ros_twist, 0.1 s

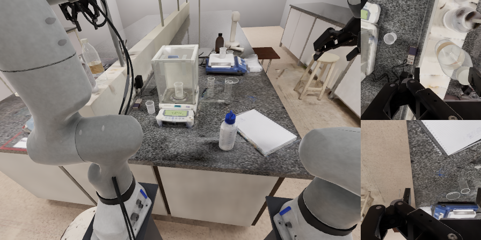R 353 -357 404, 49 1 -87, 3 100 3, 88. L 496 546 497, -1 -1 -100, -23 97 0, 67. Camera -234 18 629, 75 16 -65, 15 -99 -7

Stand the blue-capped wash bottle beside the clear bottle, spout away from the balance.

right_twist: {linear: {x: 0.000, y: 0.000, z: 0.000}, angular: {x: 0.00, y: 0.00, z: 0.00}}
right_gripper: {position: 0.088}
left_twist: {linear: {x: -0.081, y: -0.280, z: -0.054}, angular: {x: 0.01, y: 0.06, z: -0.19}}
left_gripper: {position: 0.066}
